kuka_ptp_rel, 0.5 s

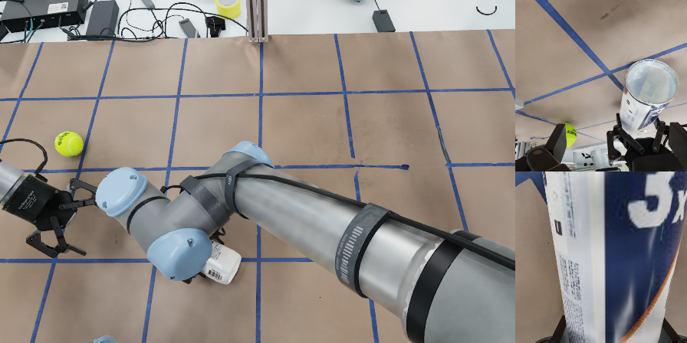R joints 136 -59 93 -107 -96 -15, 310 103 36, -14 -29 -95, 89 -45 0, 74. L joints -56 -93 -123 -95 67 -18, 345 319 122, -28 -67 -69, 89 -45 8, 88. Camera 164 -31 774, 44 4 -90, 0 -100 -4

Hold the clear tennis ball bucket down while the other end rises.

R: PTP_REL {A1 2.21, A2 0.69, A3 -1.08, A4 0.59, A5 -0.24, A6 -0.85}
R: GRIP(34.1)
L: PTP_REL {A1 1.77, A2 -1.18, A3 -1.04, A4 0.29, A5 -0.34, A6 -0.53}
